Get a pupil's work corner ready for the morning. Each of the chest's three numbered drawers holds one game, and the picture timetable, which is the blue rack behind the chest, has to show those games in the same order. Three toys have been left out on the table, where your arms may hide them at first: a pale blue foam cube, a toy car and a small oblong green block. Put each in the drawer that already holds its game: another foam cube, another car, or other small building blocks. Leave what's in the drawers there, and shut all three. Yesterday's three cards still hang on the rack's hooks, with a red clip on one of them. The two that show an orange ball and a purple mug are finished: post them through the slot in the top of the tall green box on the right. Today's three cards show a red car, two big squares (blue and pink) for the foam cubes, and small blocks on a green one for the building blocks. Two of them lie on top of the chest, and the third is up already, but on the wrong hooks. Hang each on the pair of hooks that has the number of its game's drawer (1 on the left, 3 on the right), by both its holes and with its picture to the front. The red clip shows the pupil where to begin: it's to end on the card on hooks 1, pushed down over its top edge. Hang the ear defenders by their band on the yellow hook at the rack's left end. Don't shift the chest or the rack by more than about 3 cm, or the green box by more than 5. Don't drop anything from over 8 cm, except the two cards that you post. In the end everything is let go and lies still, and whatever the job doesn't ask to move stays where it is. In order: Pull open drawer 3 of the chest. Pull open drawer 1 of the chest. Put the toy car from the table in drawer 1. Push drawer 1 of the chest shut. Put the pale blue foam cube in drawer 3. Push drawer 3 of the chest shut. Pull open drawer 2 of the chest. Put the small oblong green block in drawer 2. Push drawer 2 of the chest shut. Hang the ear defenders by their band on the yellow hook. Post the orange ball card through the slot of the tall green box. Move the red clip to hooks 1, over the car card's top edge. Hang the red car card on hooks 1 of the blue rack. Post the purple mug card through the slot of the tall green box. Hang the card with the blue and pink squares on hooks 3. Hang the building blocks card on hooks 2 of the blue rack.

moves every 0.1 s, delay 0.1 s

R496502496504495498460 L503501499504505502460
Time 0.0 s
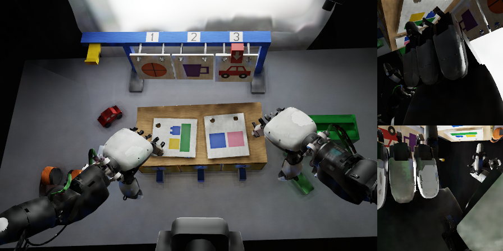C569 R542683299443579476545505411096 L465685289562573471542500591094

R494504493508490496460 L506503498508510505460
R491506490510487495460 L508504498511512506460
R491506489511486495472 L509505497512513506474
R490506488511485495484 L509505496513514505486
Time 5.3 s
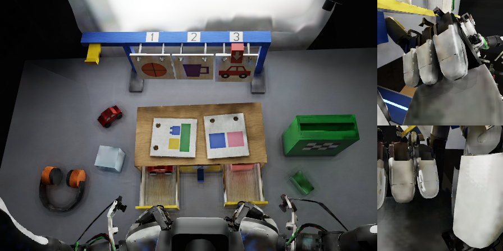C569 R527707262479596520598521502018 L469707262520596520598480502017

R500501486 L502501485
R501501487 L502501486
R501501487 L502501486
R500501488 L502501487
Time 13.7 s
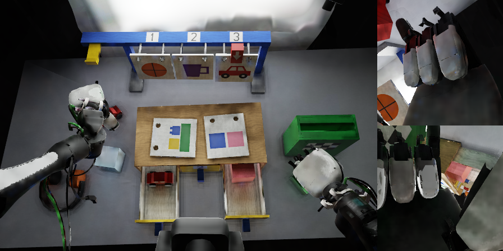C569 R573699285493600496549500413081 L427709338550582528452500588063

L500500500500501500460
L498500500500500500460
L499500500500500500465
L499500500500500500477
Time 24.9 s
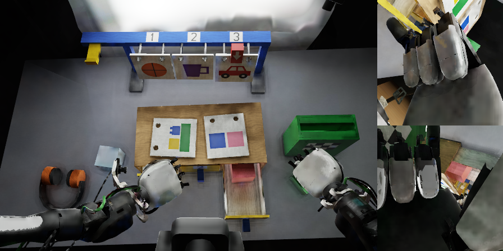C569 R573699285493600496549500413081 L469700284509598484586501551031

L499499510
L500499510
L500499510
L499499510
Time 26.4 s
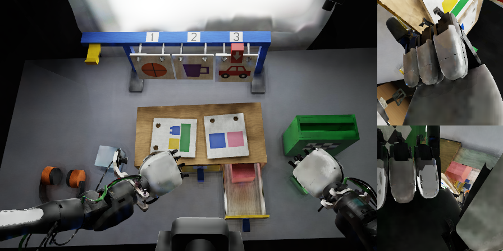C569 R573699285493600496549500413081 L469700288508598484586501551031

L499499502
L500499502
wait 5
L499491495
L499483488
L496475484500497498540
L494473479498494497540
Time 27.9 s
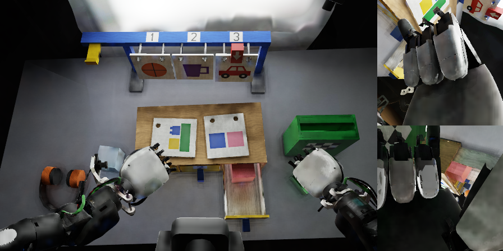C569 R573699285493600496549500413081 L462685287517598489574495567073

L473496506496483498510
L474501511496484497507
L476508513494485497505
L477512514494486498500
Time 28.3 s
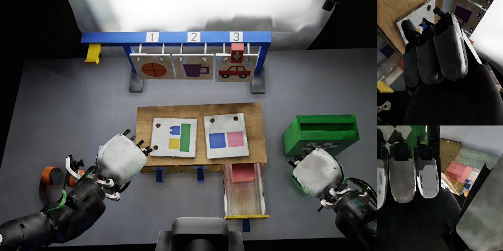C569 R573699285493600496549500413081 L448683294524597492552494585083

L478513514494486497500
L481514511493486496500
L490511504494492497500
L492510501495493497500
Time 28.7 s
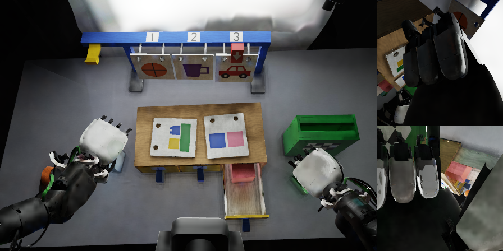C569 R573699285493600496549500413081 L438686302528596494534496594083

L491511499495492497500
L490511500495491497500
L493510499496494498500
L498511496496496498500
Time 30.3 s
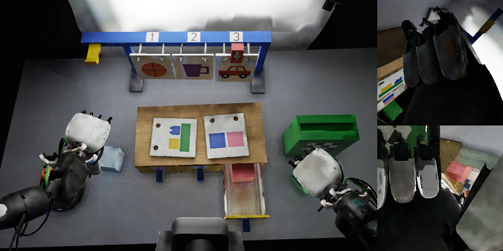C569 R573699285493600496549500413081 L429692306532595498514498599083

L506504493498501498500
L504503496
L502502497
hold
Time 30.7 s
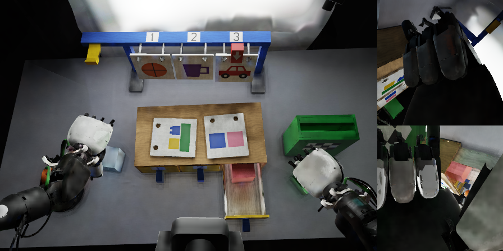C569 R573699285493600496549500413081 L431693304534594496515499599083

hold
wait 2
L500508500
L500516500
L500520500
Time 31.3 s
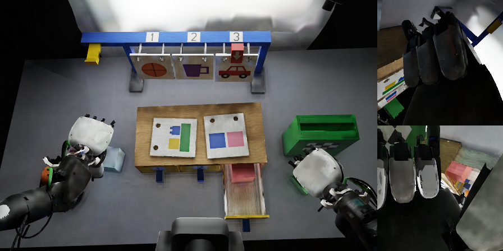C569 R573699285493600496549500413081 L431695304535594496515499599083

L500518500
L499514501
L499508501
L499506501
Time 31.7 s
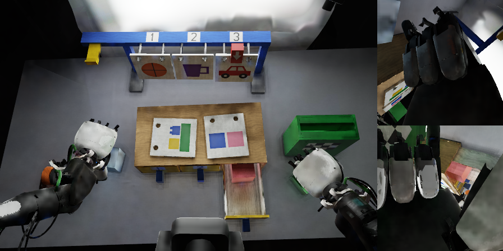C569 R573699285493600496549500413081 L432701304535594495515500599083

L499506502
L499508501
L499508501
L499508501
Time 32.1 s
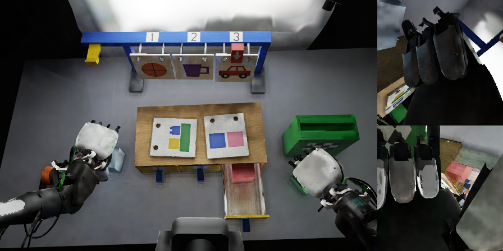C569 R573699285493600496549500413081 L432704304535594495515500599083

L499506501
L499503501500500501460
L499501501500500501460
L499500502500500500460
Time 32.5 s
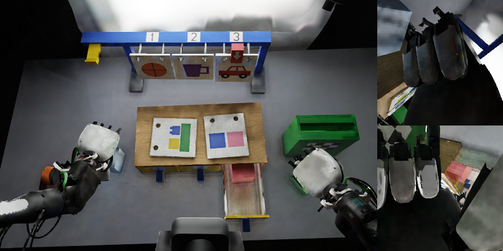C569 R573699285493600496549500413081 L432705303534594495516500599066

L499500502500500500460
L498500502500500500460
L499500501500500500460
L499500501500500500460
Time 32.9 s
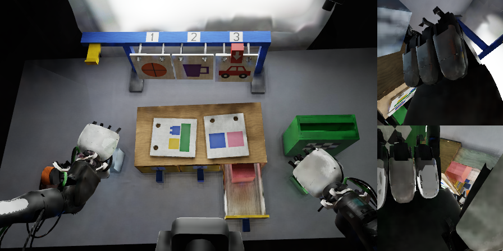C569 R573699285493600496549500413081 L431705304534594495515500599056

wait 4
L500488500
L501477500
L504471495501502500490
L506471490500504501490
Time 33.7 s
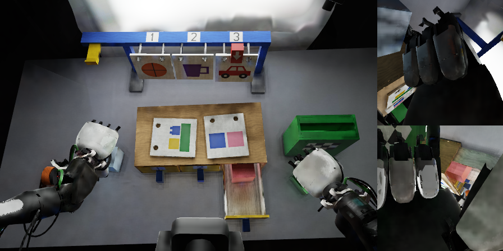C569 R573699285493600496549500413081 L432699304534594495516500599056

L513479480498508503490
L519485473497511503490
L523490469496512503490
L525492469496513502490
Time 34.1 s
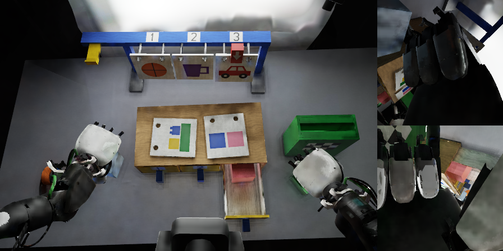C569 R573699285493600496549500413081 L436693297528595489527503596056

L528492471496514501490
L527492473497515501490
L530492475498515500490
L530492476498515500490
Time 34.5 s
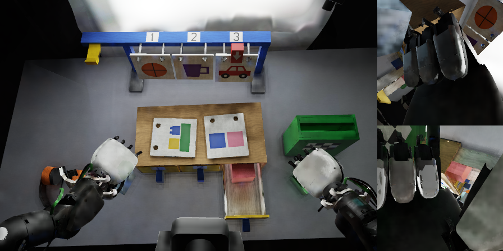C569 R573699285493600496549500413081 L445691286522596480546508588056

L533492479499515498490
L535493482499515497490
L536494486499516496490
L538494488499517494490
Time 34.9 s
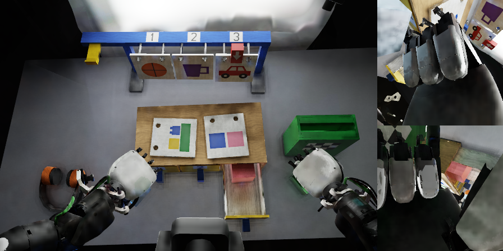C569 R573699285493600496549500413081 L459688279517595474566508575056

L538495493499516494490
L537495497499515495490
L538496500499515495490
L538496503500515495490
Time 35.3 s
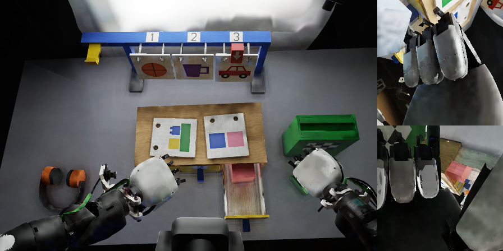C569 R573699285493600496549500413081 L473686277518593469580504559056

L538496505500514495490
L538496505499513495490
L539496505499513496490
L539495505500514497490
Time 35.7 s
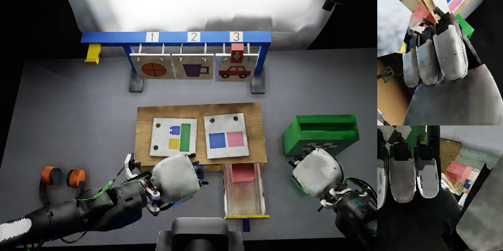C569 R573699285493600496549500413081 L486685279517592465590500544056

L539494504501513498490
L539494503501513498490
L539494500501512499490
L540493499501512500490
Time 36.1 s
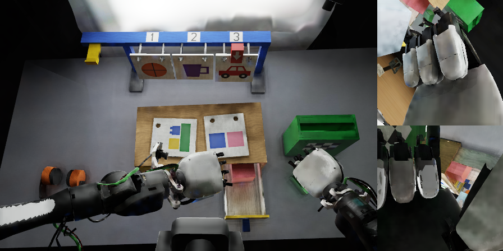C569 R573699285493600496549500413081 L500683280513592463596498529056

L540492497503513500490
L540492496503514500490
L539494492502513500490
L539495490502512501490
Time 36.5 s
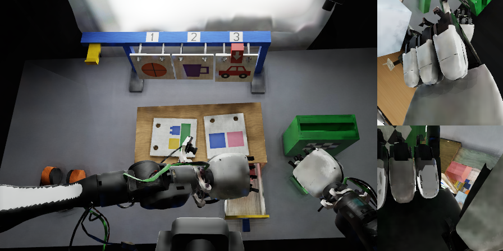C569 R573699285493600496549500413081 L514680279506593465599498513056

L538498487503513501490
L537502484503513501490
L524513487502509500490
L512522491500505500490
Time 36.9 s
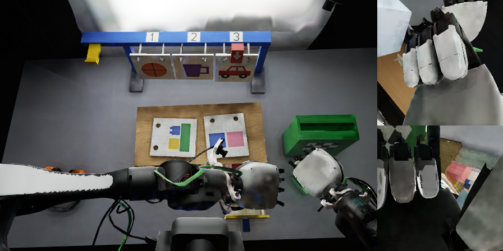C569 R573699285493600496549500413081 L527681275500595469600499497056

L503527495
L500527498
L500516499
L501513498
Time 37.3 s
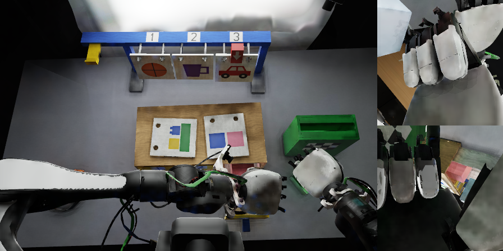C569 R573699285493600496549500413081 L526690275498595468600500497056

L501514498
L501514499
L500510498
L501508498
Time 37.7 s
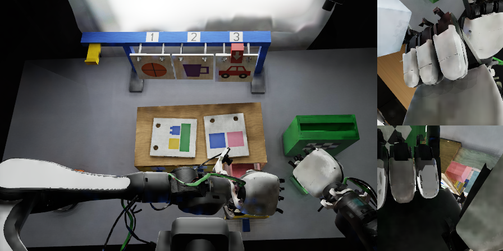C569 R573699285493600496549500413081 L526694274498595468600500497056

L502507499
L502508499
L500508498
L500508498
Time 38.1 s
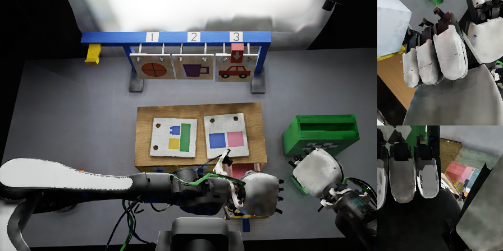C569 R573699285493600496549500413081 L527698274499595468600500496056

L501508499
L501505499
L501502499
hold
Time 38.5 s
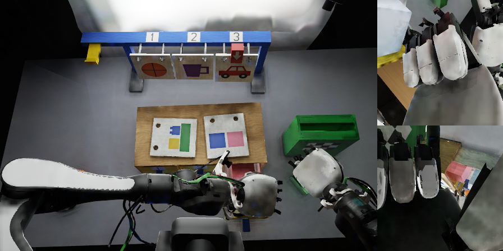C569 R573699285493600496549500413081 L527700274499595468600500497056

hold
hold
hold
L501499499500500500517
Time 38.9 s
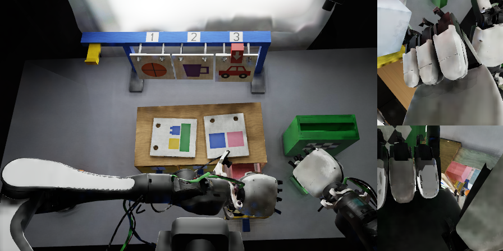C569 R573699285493600496549500413081 L527700274499595468600500497056

L500499499500500500517
L500500499501500500513
L500500499500500500508
L500500499500500500506
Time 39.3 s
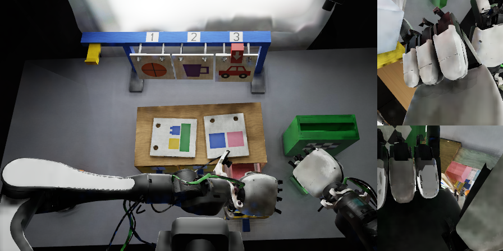C569 R573699285493600496549500413081 L527700275499595468600500497062

L500500499500500500505
L500500500500500500505
hold
L500489500
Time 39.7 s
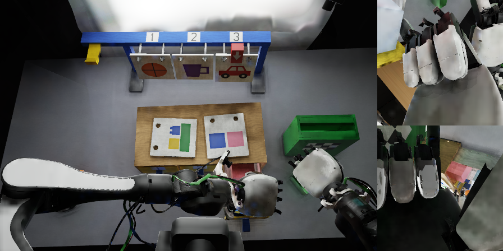C569 R573699285493600496549500413081 L527700274499595468600500497064

L500478501
L501470500502501498462
L501469500504501497462
L499479487506503492475
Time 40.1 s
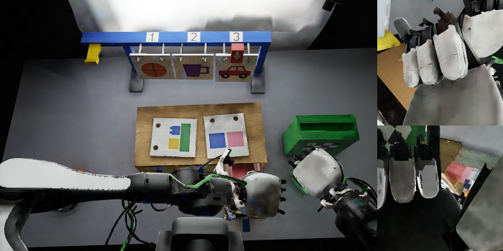C569 R573699285493600496549500413081 L527692273500595468600499497048

L499487478509505487491
L496494467507505486500
L494497464507504486500
L497499465506504487500
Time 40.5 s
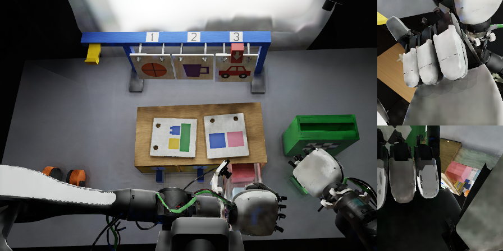C569 R573699285493600496549500413081 L527687264517597482597481487030

L499502467503504489500
L500502476503504491500
L501507484505502490500
L501510488507501489500
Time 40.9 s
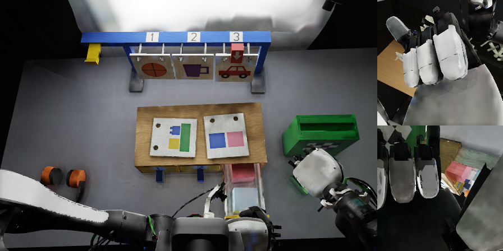C569 R573699285493600496549500413081 L527687255530594488593468480030

L500511490505501492500
L499511497503500496500
L499510503503498497500
L499509504503498498500
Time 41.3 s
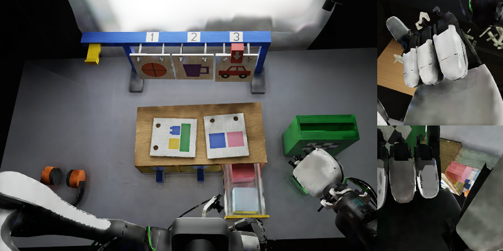C569 R573699285493600496549500413081 L527691253538592494589461477030

L498509502502499498500
L499509503502499498500
L499509504503498498500
L499507503
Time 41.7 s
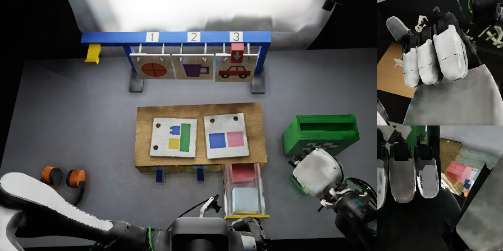C569 R573699285493600496549500413081 L527694253541591498589460477030

L500504501
hold
hold
hold
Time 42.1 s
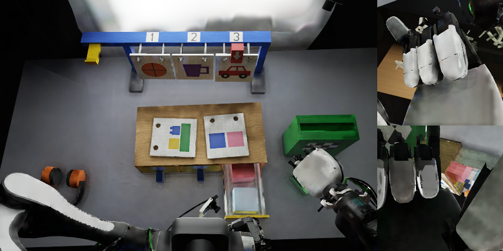C569 R573699285493600496549500413081 L527695253541591498589460478030

L500509503
L500517504
L499515515
L498509525
L499502534
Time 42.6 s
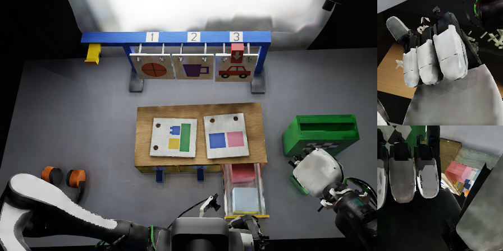C569 R573699285493600496549500413081 L527699256541591496588459478030

L498500538
L497500539503498500500
L497500539503498500500
L497500539
